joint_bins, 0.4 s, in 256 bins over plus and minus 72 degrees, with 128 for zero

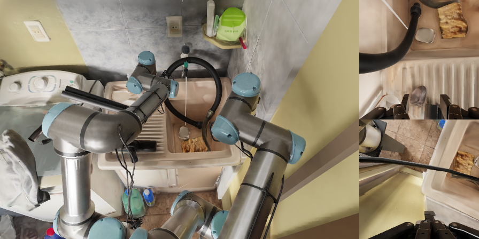R joints 57 -122 114 -92 -98 37, 309 -295 341, 7 -20 -98, 94 33 -1, 0. L joints 67 -59 83 -117 -89 -111, 692 72 121, 6 0 -100, -100 2 -6, 50. Camera -111 -31 1067, 57 -3 -82, -5 -100 0

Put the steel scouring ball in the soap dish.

128 128 128 128 128 128 0 128 129 127 129 128 128 146
